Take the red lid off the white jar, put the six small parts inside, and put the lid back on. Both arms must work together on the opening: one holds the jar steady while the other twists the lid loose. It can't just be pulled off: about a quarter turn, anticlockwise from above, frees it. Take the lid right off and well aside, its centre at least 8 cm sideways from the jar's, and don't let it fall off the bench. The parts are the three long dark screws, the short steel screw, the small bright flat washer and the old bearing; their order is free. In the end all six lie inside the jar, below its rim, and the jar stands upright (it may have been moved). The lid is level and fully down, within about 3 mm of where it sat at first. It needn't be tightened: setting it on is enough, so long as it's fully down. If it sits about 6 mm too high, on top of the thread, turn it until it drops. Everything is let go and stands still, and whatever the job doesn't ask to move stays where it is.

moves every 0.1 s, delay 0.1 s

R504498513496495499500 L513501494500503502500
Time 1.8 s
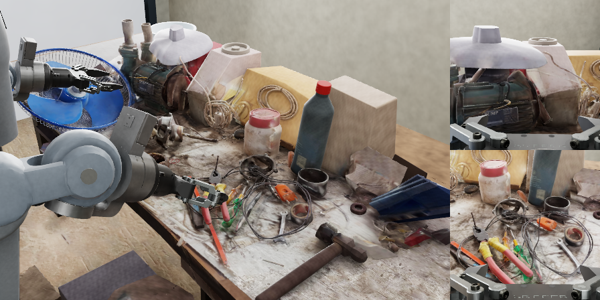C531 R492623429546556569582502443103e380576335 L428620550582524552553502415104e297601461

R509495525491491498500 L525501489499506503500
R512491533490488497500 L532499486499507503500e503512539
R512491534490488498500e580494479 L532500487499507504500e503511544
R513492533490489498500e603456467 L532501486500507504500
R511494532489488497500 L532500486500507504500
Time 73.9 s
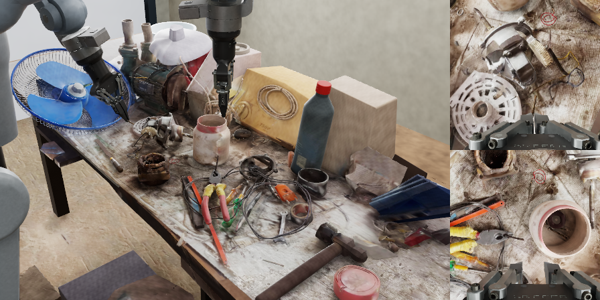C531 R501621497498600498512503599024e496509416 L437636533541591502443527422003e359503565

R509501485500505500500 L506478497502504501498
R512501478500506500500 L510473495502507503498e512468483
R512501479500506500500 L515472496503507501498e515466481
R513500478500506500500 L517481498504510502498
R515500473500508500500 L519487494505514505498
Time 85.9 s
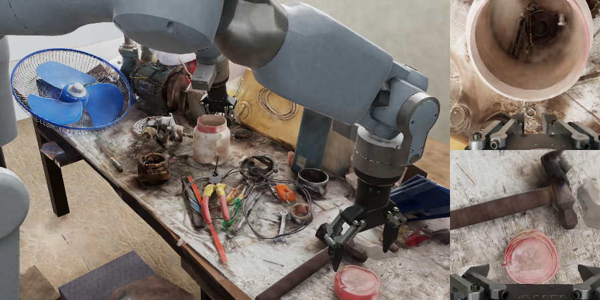C531 R556643400497600501591502541100e489522361 L500650536512596523406503535021e412547540

L501504500e498509500
L500505500e497510501
L499505499
L500504501
L500500500
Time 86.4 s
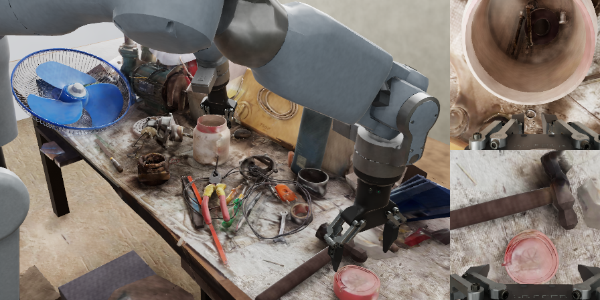C531 R556643400497600501591502541100e489522361 L500652537512596523407503535021e411550540

L500500500
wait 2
L500501500500500500494
L500502499500500500494
L500502499500500500481
L500502499500500500484
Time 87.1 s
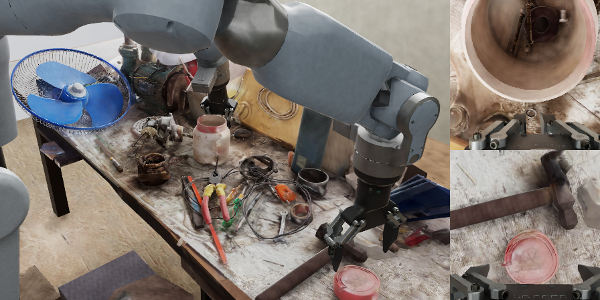C531 R556643400497600501591502541100e489522361 L500652537512596523406503535014e411550540

L500501499500500500491
L500501499500500500490
L500501499500500500490
hold
L499495497
L499488496
L500469497
L501454499
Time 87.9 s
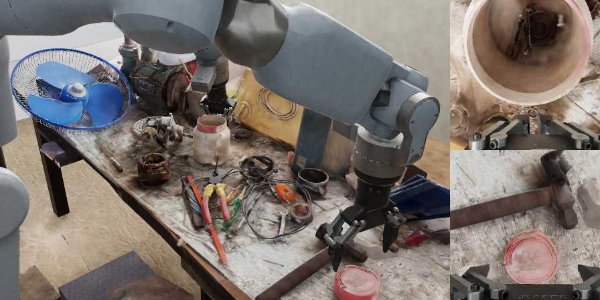C531 R556643400497600501591502541100e489522361 L499649536512597523406503535011e411548541

L503443499
L502441498
L500447491498501500490
L498453485496501501490
L495474475493501502490
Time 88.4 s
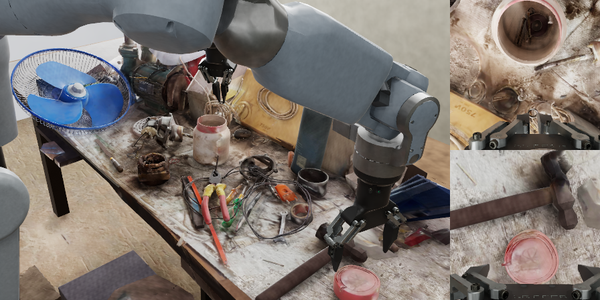C531 R556643400497600501591502541100e489522361 L499624534511597522406503535011e409536545

L493490469491501503490
L490502469491501504490e503492497
L493503473492501503490e504489496
L496501481495501502490
L498500490
